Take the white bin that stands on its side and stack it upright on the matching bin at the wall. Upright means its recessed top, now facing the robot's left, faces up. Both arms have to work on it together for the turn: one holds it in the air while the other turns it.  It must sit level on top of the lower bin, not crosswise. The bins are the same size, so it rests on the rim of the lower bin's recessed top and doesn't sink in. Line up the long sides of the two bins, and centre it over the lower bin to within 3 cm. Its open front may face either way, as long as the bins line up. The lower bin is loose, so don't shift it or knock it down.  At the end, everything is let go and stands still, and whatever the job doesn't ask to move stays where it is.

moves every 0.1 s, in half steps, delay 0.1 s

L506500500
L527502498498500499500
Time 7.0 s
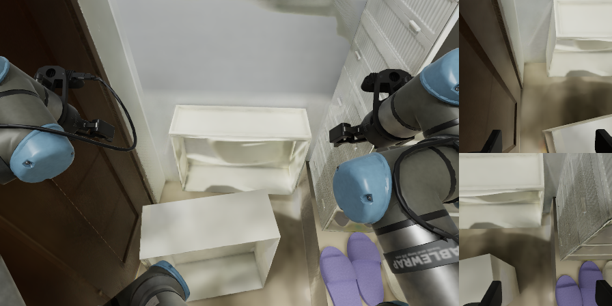C549 R574617358502588547600500494088 L419620365504588548600499495087

L553506496493500496500
L581510492488500495500
L603510487486500494500
L619510478486502496500
L628510467485500498500
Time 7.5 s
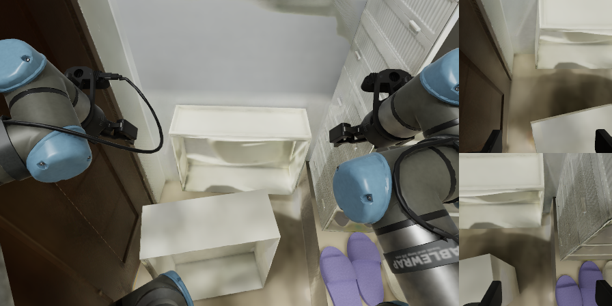C549 R574617358502588547600500494088 L435621363506591542600495495087

L631508458485500500500
L628506448486498502500
L622504442490500503500
L613504438494500506500
L600502438495500506500
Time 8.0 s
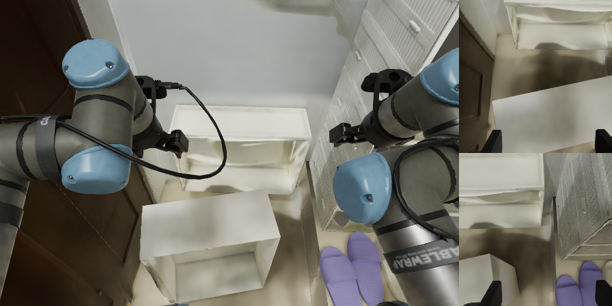C549 R574617358502588547600500494088 L464623352505594532600496496087

L584500441495500506500
L566498448499500504500
L548498460
L530498474
L513500488
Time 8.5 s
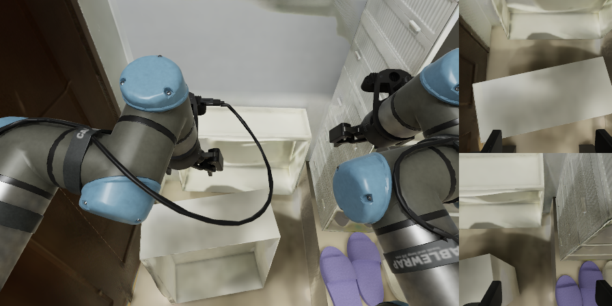C549 R574617358502588547600500494088 L481623340502595531600499496087

L503500497
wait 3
R496504501
R487514500498500499500
R473528500495500497500
R460544498493500496500
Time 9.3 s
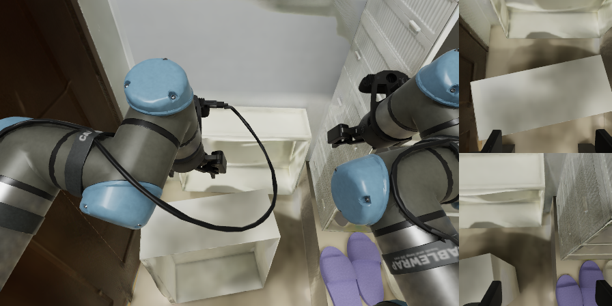C549 R573619358503589546600500494088 L482623339502595531600499496087

R447560497492500494500
R436572495491500492500
R428580491491500490500
R422586484492500488500
R417592481495500485500
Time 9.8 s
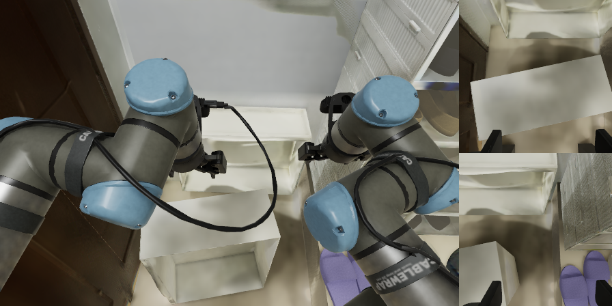C549 R559634357508591540600494495088 L482623339502595531600499496087

R414594478500498481500
R415594476505496482500
R416592471511494480500
R415588469516492483500
R415582469522490483500
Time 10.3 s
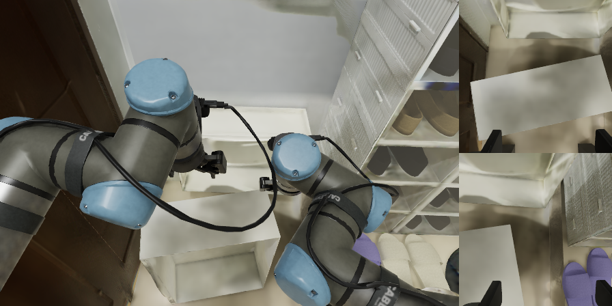C549 R540655351520588543598479497088 L482623339502595531600499496087

R416578471528486487500
R416572471531484491500
R413566470534480496500
R413558470535478500500
R413552468535474506500
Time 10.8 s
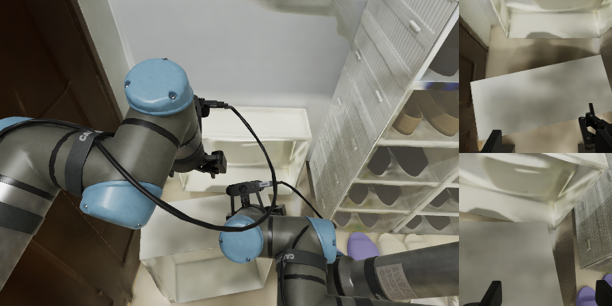C549 R520673344520574565596471503088 L482623339502595531600499496087

R417544467533472511500
R418538464531472513500
R420534464528472517500
R424530465524472518500
R433524466520472519500
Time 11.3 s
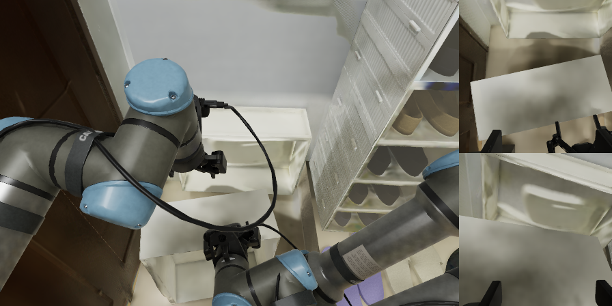C549 R501682336498556583596478517088 L482623339502595531600499496087

R444518467517476516500
R453514470513480515500
R466512477507486510500
R479508486504492507500
R492504494
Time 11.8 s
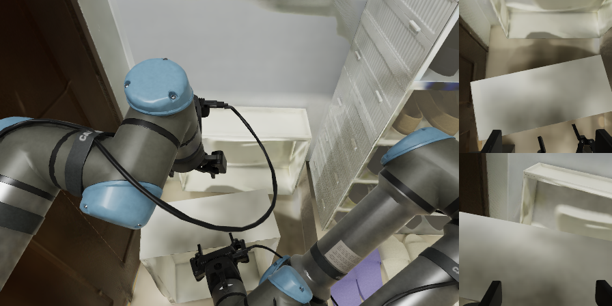C549 R490686330478545587594486531088 L482623339502595531600499496087

R498500499
hold
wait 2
R498502499503498497500
R494506495507494488500
R491516492515488474500
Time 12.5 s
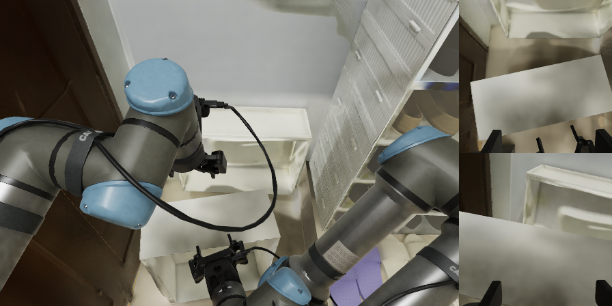C549 R489687329477544587594485532088 L482623339502595531600499496087

R490524488521484460500
R487530485528480449500
R487532483534478441500
R489534485539476436500
R491532486544474432500
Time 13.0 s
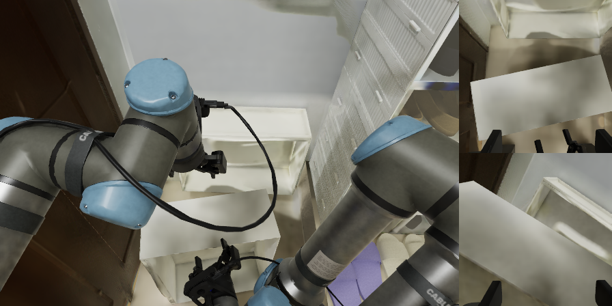C549 R487692326478533592576447537088 L482623339502595531600499496087

R492530488545474430500
R493524490546476432500
R496520493545478434500
R496516495542482439500
R497512497540484446500
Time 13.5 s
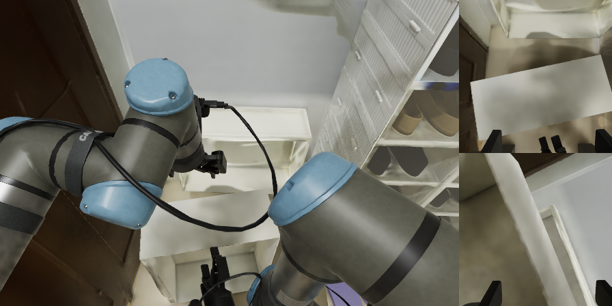C549 R485698324473512595529406520088 L482623339502595531600499496087

R497506497533488457500
R498502499525490467500
R500502500515494481500
R500502500508496491500
hold
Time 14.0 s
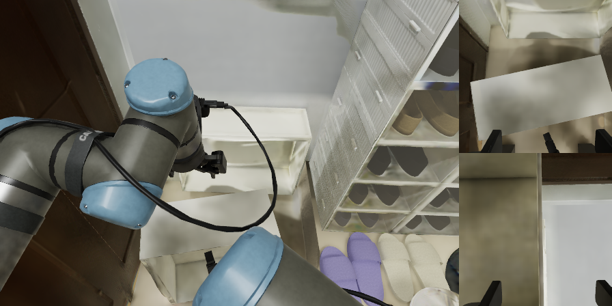C549 R485699324467500594500400500088 L482623339502595531600499496087

hold
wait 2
R499500511500502500492 L494490500513498500500
R498500520500504500492 L489482499525498501500
R496500526500506500485 L484478496534500500500
R495500525500506500492 L484478495533500498500
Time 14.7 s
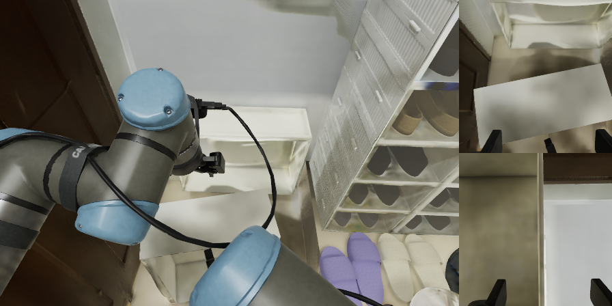C549 R485700326468500595500400500080 L480621339501592540600500496087

R496498526500506500486 L482478495533500498500
R496498526500504500492 L484478495535500498500
R496500526500504500485 L484478496535500500500
R496500526500504500492 L484478495535500500500
R496500526500506500485 L484476495534500500500
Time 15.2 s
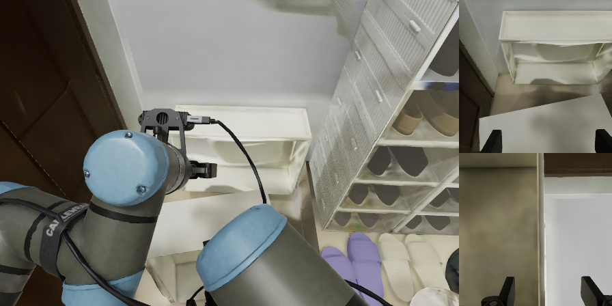C549 R484699332472500596500400500062 L477615338503577564600500496087

R496500526500506500492 L484476495533500498500
R496500526500506500485 L484476496533500498500
R496500526500506500492 L482478495533500498500
R496500526500506500485 L484478495533500498500
R494500527500504500492 L484478495535500498500
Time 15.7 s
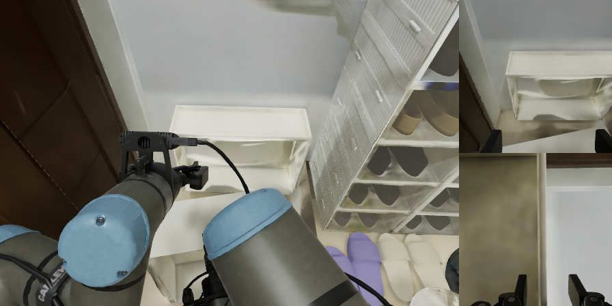C549 R483699338476500597500400500043 L473610337503557582600500496087

R496500516499502498475 L484476495535500500500
R498500507500500500482 L484476495535500500500
R499500498500500500472 L484476495534500500500
R500500500500500500487 L484478495533500498500
R498500501500500500482 L482478495533500498500
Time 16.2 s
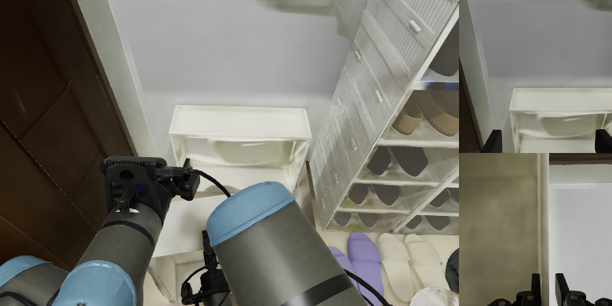C549 R482700341478500597500400500013 L469604336504533594600500496087

R498500501500500500492 L484476495535500498500
R499486502500500500493 L488472495523500499500
R500474506500500500493 L495470497508500500500
R501456531 L498456499
R501446552 L500446500
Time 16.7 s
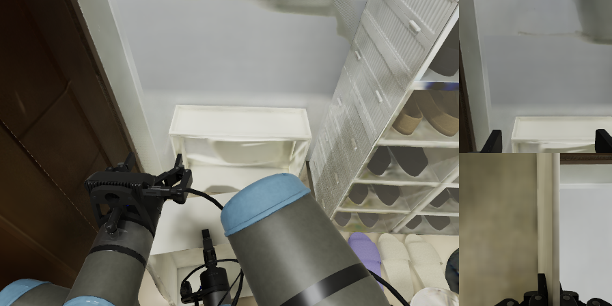C549 R482697342477500597500400500007 L467598335504516599600500496087

R503460543 L500462500
R501482516 L501486502
hold
hold
hold
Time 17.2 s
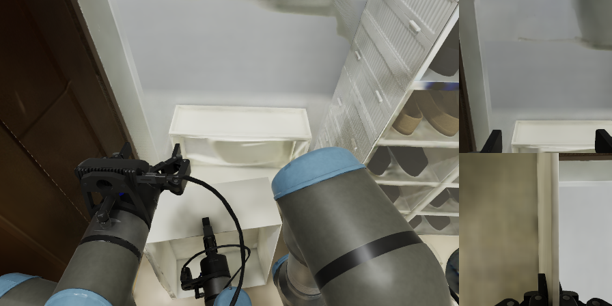C549 R483691348478500597500400500007 L467592335504516599600500496087

hold
R499498502
R494490506
R486478515502502499493
R480462523
R475448535502504501493
R476434543502504501493
R475418556503504503493
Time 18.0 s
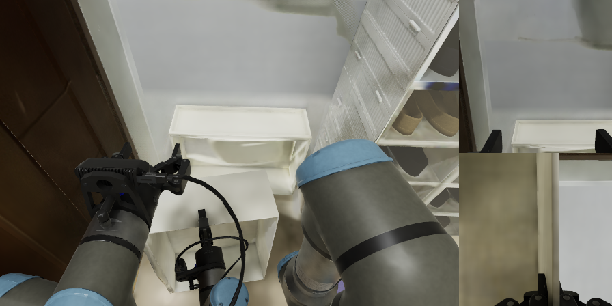C549 R479683353479499598500400499007 L467592336504516599600500496087

R483404566502504501493
R490388576503504503493
R505376584502506501493
R521362590
R539354593501506502493
